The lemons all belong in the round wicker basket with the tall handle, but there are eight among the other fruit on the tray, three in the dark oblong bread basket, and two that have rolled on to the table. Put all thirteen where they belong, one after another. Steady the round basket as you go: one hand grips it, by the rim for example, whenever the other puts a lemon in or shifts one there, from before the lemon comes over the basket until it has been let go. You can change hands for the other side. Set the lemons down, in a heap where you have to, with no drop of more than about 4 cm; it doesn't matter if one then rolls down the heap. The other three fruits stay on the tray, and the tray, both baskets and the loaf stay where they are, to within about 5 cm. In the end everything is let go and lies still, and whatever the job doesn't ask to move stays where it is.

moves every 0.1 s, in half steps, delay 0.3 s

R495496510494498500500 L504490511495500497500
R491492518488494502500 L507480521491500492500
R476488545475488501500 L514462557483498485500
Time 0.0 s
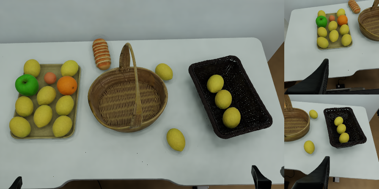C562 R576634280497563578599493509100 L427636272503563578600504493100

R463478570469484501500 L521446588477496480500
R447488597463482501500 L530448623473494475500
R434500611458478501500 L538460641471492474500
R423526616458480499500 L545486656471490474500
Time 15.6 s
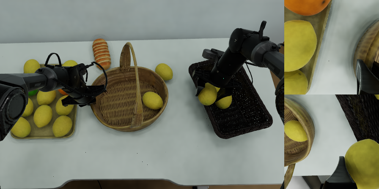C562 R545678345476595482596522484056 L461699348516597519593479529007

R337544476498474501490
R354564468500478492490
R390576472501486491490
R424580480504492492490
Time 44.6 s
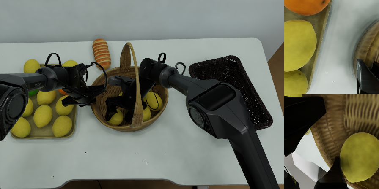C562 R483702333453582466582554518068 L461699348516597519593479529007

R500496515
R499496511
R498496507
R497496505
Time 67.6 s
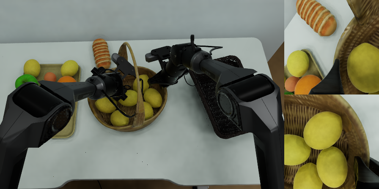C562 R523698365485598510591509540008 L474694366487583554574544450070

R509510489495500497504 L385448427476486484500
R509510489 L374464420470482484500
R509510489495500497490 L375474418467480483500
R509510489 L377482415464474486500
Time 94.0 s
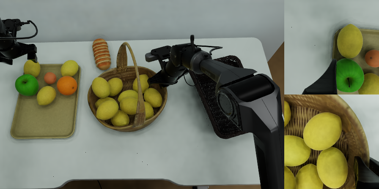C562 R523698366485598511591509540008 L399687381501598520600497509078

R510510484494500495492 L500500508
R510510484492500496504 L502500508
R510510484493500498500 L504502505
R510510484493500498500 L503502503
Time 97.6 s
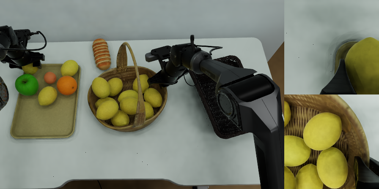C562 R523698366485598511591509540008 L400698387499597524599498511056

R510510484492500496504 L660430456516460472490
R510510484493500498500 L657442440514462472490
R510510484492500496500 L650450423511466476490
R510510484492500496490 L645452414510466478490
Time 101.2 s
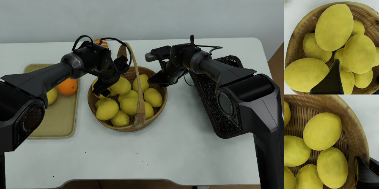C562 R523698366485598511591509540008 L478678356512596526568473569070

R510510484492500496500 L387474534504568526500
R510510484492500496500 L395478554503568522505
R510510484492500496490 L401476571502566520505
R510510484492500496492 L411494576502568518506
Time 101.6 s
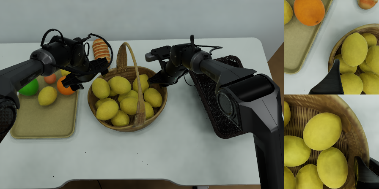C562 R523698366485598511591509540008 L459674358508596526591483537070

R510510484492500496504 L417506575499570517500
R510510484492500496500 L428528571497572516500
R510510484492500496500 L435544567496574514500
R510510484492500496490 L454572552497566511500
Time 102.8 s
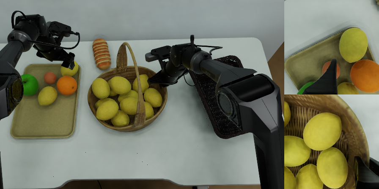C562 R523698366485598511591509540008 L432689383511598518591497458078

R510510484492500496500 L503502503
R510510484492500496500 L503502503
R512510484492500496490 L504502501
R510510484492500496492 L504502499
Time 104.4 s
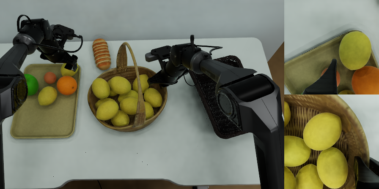C562 R523698366485598511591509540008 L434698385511598518590497457078

R510510484492500496490 L503524516
R510510484492500496492 L502510512504500499463
R510510484492500496504 L501502510504500499463
R510510484492500496500 L500498508504500499476
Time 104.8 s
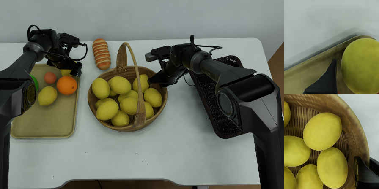C562 R523698366485598511591509540008 L435708386511598518590497457071

R510510484492500496500 L500496508504498499486
R510510484492500496500 L500496508502498499486
R510510484492500496500 L499498504502500499487
R512510484492500496500 L499496504
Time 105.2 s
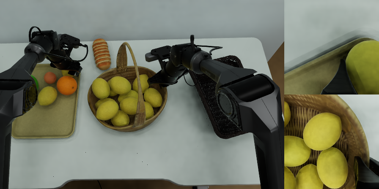C562 R523698366485598511591509540008 L435708387511598519590498457054

R512510484492500496490
R510510484492500496492
R510510484492500496504
R510510484492500496500 L498480501499498498490
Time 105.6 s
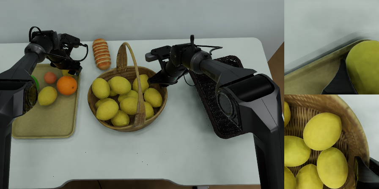C562 R523698366485598511591509540008 L435708387511597519590498457054

R510510484492500496500 L496462499
R510510484492500496500 L494424489496494493490
R510510484492500496490 L495388483494488487490
R512510484492500496504 L507368468485472473490
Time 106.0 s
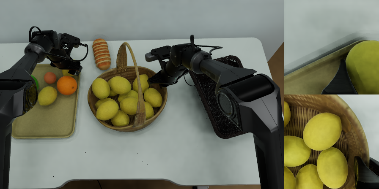C562 R523698366485598511591509540008 L435708388512597520590497457054

R510510484492500496500 L518366452475456460490
R510510484492500496500 L533388437466442452490
R510510484492500496490 L545406431463434449490
R510510484492500496492 L551426429462430451490
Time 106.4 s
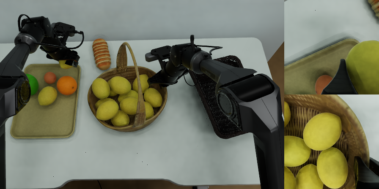C562 R523698366485598511591509540008 L437689386521596518594485468054

R510510484492500496504 L553436429462428451490
R510510484492500496500 L557440429463426455490
R510510484492500496500 L558440431465424456490
R510510484492500496500 L560444437466422460490
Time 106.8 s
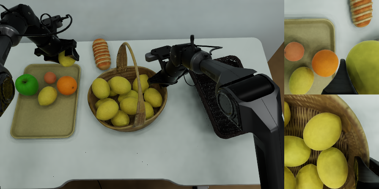C562 R523698366485598511591509540008 L446674373543590510588456515054

R510510484492500496500 L562446438467422462490
R512510484492500496500 L571452438468420464490
R512510484492500496500 L578456436468422466490
R510510484492500496490 L596470438471422469490
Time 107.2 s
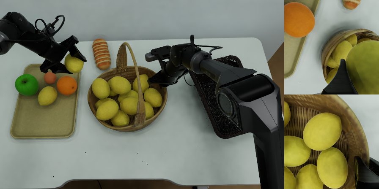C562 R523698366485598511591509540008 L455666362556581515562447558054

R510510484492500496504 L608480443474424470490
R510510484492500496500 L624512467484442484490
R510510484492500496500 L630540488495462497490
R510510484492500496490 L620566515508490512490
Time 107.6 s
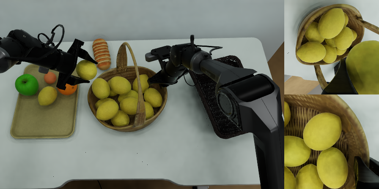C562 R523698366485598511591509540008 L469661353559576526528450582054

R512510484492500496492 L606586530514508523490
R510510484492500496504 L581586537515518527490
R510510484492500496500 L565574538517524528490
R510510484492500496500 L546560532514524525490
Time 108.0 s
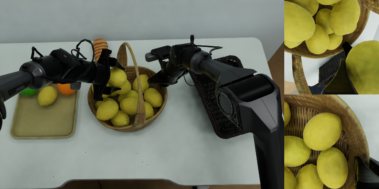C562 R523698366485598511591509540008 L491670353554577534519450584054

R510510484492500496500 L535552525513522521490
R510510484492500496490 L527544519510518520490
R510510484492500496504 L524540516510518518490
R512510484492500496500 L520532510507514515490
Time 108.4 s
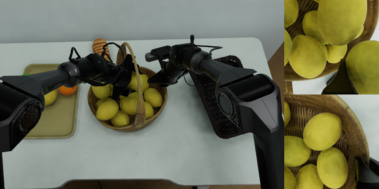C562 R523698366485598511591509540008 L500681359548581533537447576054

R510510484492500496500 L514526504506512513490
R510510484492500496490 L508516500502508508517
R510510484492500496504 L506510498501504504517
R512510484492500496500 L502506499501502502513
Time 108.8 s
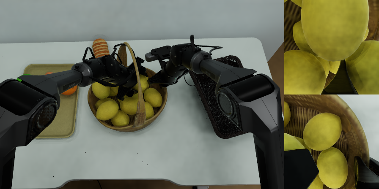C562 R523698366485598511591509540008 L503686361544584533547448571054

R510510484492500496500 L500504500
R510510484492500496500
R510510484492500496490
R512510484492500496492
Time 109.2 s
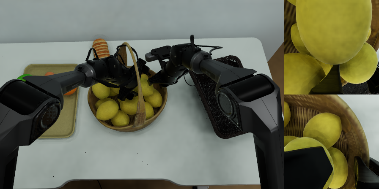C562 R523698366485598511591509540008 L504687361544584532548448570071

R512510484492500496504
R510510484492500496500
R510510484492500496500
R510510484492500496500
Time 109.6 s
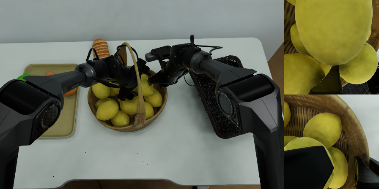C562 R523698366485598511591509540008 L504687361544584532549448570071

R512510484492500496500 L496488493
R510510484492500496500 L489474487499498498500
R512510484492500496500 L467460477498494494500
R510510484492500496500 L448448468496492493500
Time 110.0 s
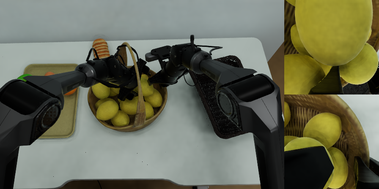C562 R523698366485598511591509540008 L504688361543584532549448570071

R510510484492500496500 L417444463495492491500
R512510484492500496500 L396442463494494489500
R510510484492500496500 L370446459492506494500
R510510484492500496500 L356448455492516500500
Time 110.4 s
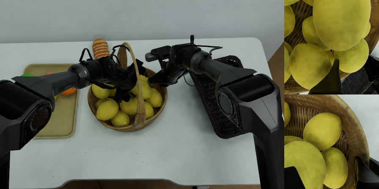C562 R523698366485598511591509540008 L498681356545584532547448571071

R510510484492500496490 L355456458492538513500
R512510484492500496504 L360462462495556525500
R512510484492500496500 L371474471499572536500
R510510484492500496500 L385476480501578542500
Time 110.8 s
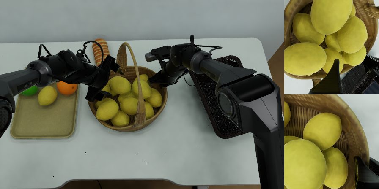C562 R523698366485598511591509540008 L476672352547584527549449571071

R510510484492500496500 L396482489503580543500
R510510484492500496500 L403492493502580546500
R512510484492500496490 L406506496500578546500
R512510484492500496492 L408512500500578548500
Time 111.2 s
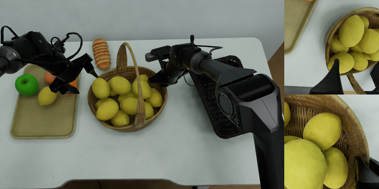C562 R523698366485598511591509540008 L455667350533594510586465538071

R510510484492500496504 L405518505503576549500
R510510484492500496500 L404522509503576549500
R512510484492500496500 L402534514504574551500
R512510484492500496500 L399546519506572553500
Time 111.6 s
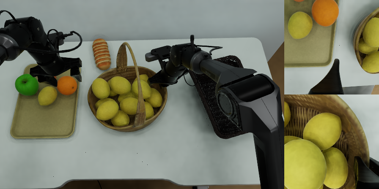C562 R523698366485598511591509540008 L443668351514599503599486502071

R510510484492500496500 L411570524506562546500
R510510484492500496500 L422592525506554540500
R512510484492500496500 L448590516504534526500
R512510484492500496500 L469576508500518515500
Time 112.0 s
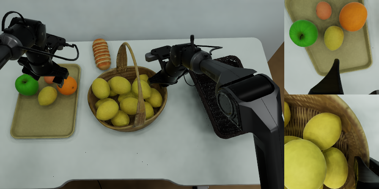C562 R523698366485598511591509540008 L428674354487599506592514463071

R510510484492500496500 L484544501500506506500
R510510484492500496500 L489520497
R512510484492500496500 L492510494
R512510484492500496500 L492506494
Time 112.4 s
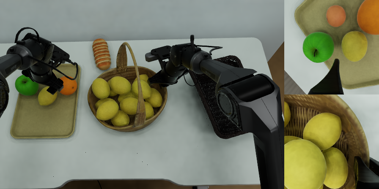C562 R523698366485598511591509540008 L422687357477597510583525449071

R510510484492500496500 L493506492
R512510484492500496500 L493506492
R512510484492500496500 L496506493
R510510484492500496500 L496504495
R510510484492500496500
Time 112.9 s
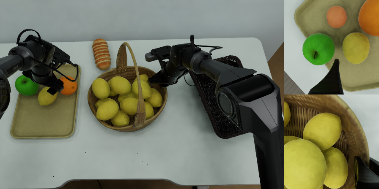C562 R523698366485598511591509540008 L422688357477597510583525450071

R512510484492500496500
R512510484492500496500
R510510484492500496500
R510510484492498496500
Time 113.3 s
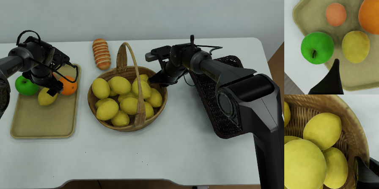C562 R523698366485598511591509540008 L422688356477597510583525450071

R510510484492500496500 L499514503
R512510484492500496500 L495530504502496499500
R510510484492500496490 L491558505
R510510484492500496504 L487580506501494497500
R512510484492500496500 L487580506
R512510484492500496500 L487570506
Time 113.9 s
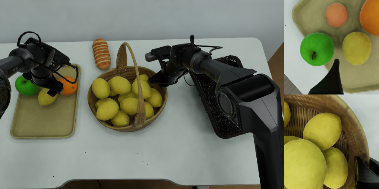C562 R523698366485598511591509540008 L421693357477597510584525451071

R510510484492500496500 L492548507
R510510484492500496500 L494534506
R510510484492500496490 L498518507501500502469
R510510484492500496504 L499508509503500501469
